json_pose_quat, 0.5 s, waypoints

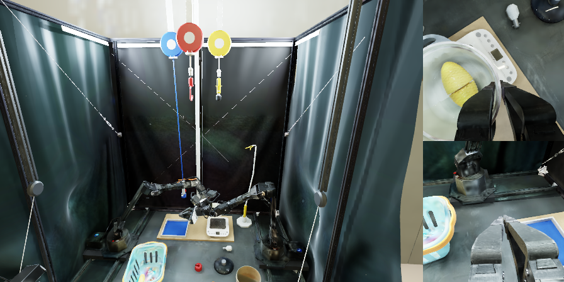R 47 83 244, 13 97 -21, 99 -13 1, 0. L 192 -89 165, -29 -47 -83, -87 50 2, 3. Camera -999 -168 1026, 96 6 -28, 6 -100 1
{"right": {"position": [0.047, 0.083, 0.244], "rotation": [0.411, -0.582, -0.514, -0.477], "gripper": 0.000}, "left": {"position": [0.192, -0.089, 0.165], "rotation": [0.254, 0.483, -0.827, 0.137], "gripper": 0.003}}

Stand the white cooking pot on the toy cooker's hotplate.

{"right": {"rotation": [0.407, -0.585, -0.518, -0.473]}, "left": {"position": [0.196, -0.107, 0.150], "rotation": [0.257, 0.472, -0.831, 0.144], "gripper": 0.000}}
